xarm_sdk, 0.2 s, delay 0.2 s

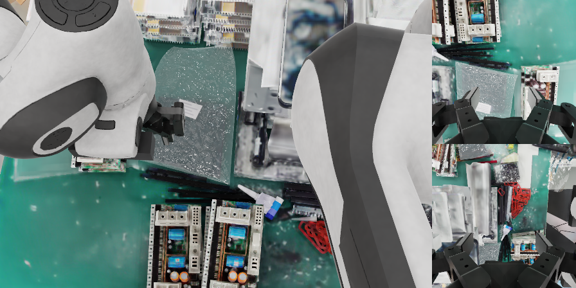R 338 -157 321, 0 -1 -100, -100 2 0, 85. L 379 139 142, 0 -3 -100, -3 100 -3, 67. Camera 118 8 874, 33 3 -94, 9 -100 0
right.set_servo_cartesian([338.3, -156.6, 320.7, -179.9, -0.4, -91.0])
right.set_gripper_position(849)
left.set_servo_cartesian([379.0, 138.7, 142.4, -178.2, 0.0, -178.0])
left.set_gripper_position(669)

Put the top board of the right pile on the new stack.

left.set_servo_cartesian([335.9, 90.8, 142.5, -178.9, 0.4, -179.1])
left.set_gripper_position(668)
